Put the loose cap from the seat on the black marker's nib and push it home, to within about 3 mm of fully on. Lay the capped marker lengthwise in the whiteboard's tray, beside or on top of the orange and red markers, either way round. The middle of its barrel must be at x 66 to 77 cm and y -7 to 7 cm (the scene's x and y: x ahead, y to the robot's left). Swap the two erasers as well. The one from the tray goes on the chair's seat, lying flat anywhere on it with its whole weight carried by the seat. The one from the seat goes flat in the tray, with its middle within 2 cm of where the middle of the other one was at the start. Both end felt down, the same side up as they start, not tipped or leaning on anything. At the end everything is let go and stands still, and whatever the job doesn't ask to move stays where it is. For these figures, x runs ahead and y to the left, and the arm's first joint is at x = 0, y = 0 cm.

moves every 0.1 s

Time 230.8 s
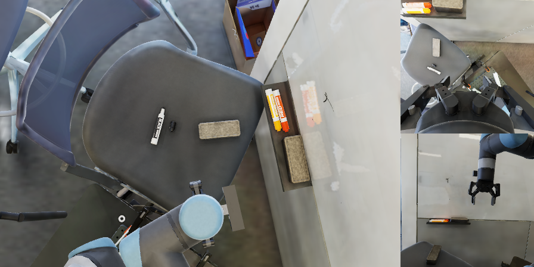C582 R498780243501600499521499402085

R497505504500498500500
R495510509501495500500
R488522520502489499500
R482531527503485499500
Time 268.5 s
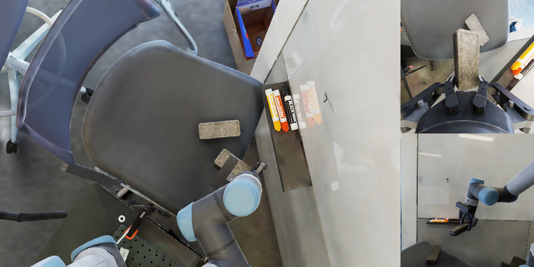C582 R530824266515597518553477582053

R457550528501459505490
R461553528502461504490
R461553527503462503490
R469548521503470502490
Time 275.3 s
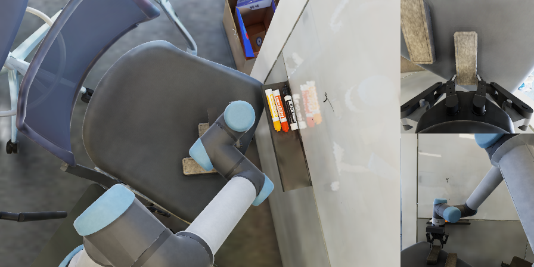C582 R524856306503600505491496600047

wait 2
R500495499
R500490499
R501477493500508499490
R504467489501515497490
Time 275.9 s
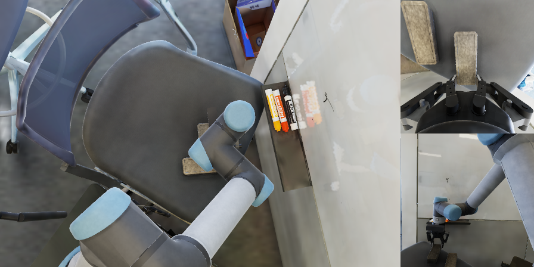C582 R524852304503600504497496600047

R508456478503528494490
R511453471504536492490
R513451463507545491490
R514452461508548491490
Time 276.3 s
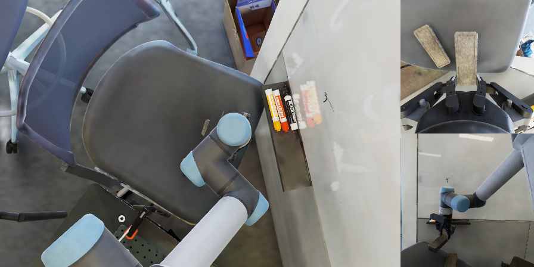C582 R527836293514599505542489590047

R514452459510549490490
R514452460511548490490
R521456462511542491490
R529460465511537492490
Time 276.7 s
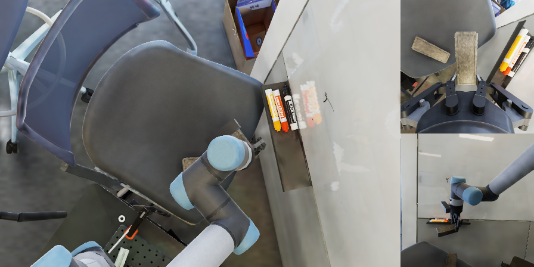C582 R533821279528596505582473551047

R544468469509528494490
R552472472508522495490
R556478477506515497490
R553480480505512497490
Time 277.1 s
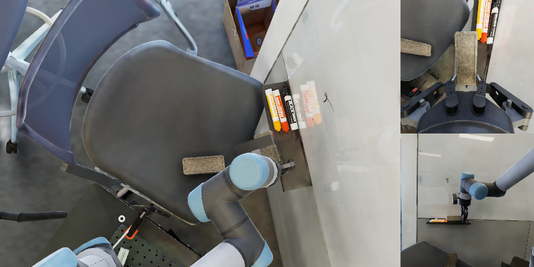C582 R550812268535594505591465525047

R540486486504508497490
R528489490503506498490
R513494496502503499490
R507495499
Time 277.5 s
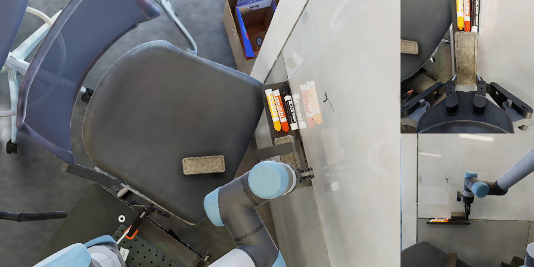C582 R559809265536593505591463518047

R503497501
R503497500
R502498500
R502497500
R502497500
R501498500
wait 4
R502503500499501500490
R504506501
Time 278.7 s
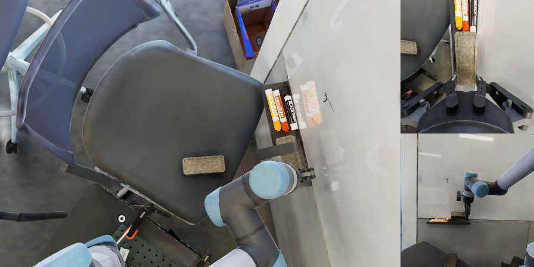C582 R560809265537593505591463517047

R506513501499502500490
R507518502499502499490
R505519501
R502518500
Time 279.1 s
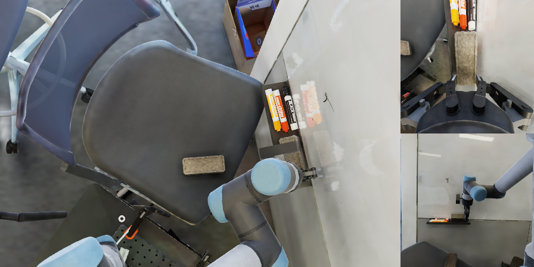C582 R562814265538592503591462515047

R499512500
R499509500
R499506500500500501514
R499505500500500501513
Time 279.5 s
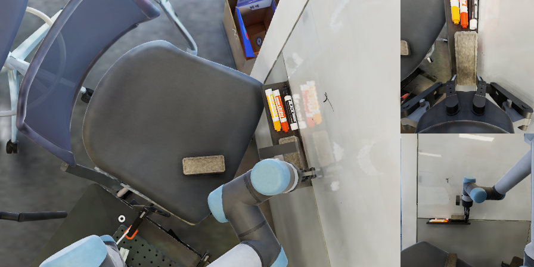C582 R562816266538592503591462515050

R499504500499500501513
R499504499499500501506
R499504500
R499503500
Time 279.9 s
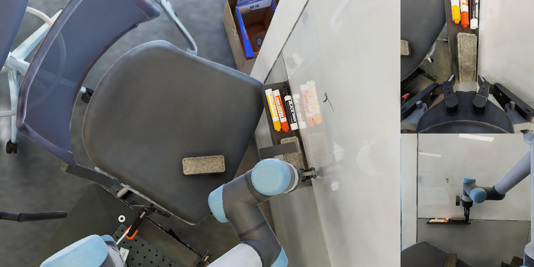C582 R562817265537593503591463515059

R499502500
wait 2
R498498500
R497496500
R494489500
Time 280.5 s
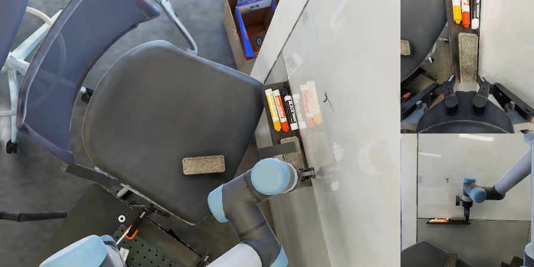C582 R561817265537593503592463515059

R492482500
R484473501500500499511
R478467503500500499511
R473466504501500499524
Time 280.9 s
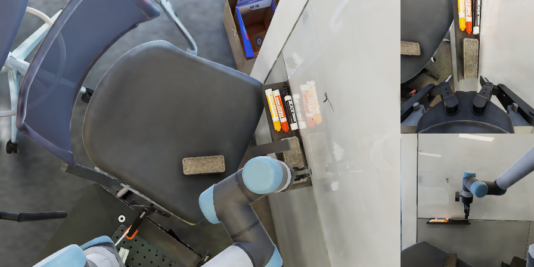C582 R555808266537593502592463515071

R473468504501500500515
R479476503501500499513
R485483503
R493491502
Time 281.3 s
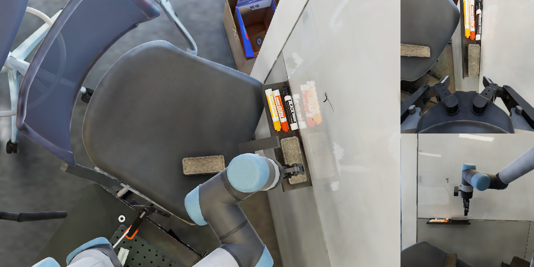C582 R548801267537593503592463515085

R497495501
R500497500
R500497500
R500498500
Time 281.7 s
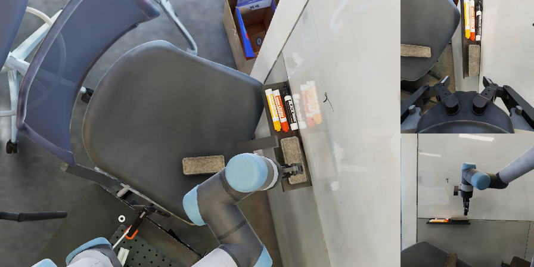C582 R548800267538593503591462515085

hold
hold
hold
hold
